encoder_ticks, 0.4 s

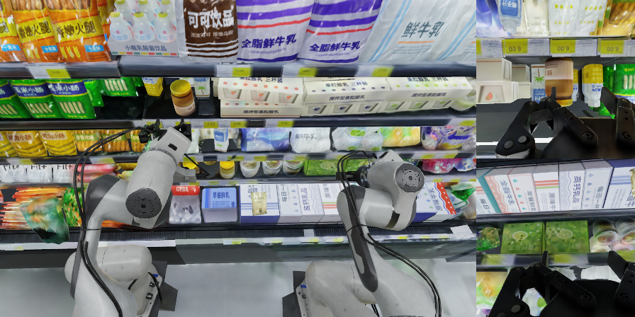R joints -4 -63 -6 -161 -4 127 -9, 350 -425 605, 48 -1 -88, -3 100 -2, 87. L joints 9 -72 -31 -148 -9 146 -23, 369 198 832, 92 10 -38, -11 99 2, 68. Camera -134 -28 1462, 52 2 -85, 7 -100 2
2004,1334,1978,213,2004,3498,1942,87,2151,1227,1693,368,1945,3707,1784,68

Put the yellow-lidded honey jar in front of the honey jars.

2004,1334,1978,213,2004,3498,1942,87,2165,1277,1676,423,1938,3680,1770,68
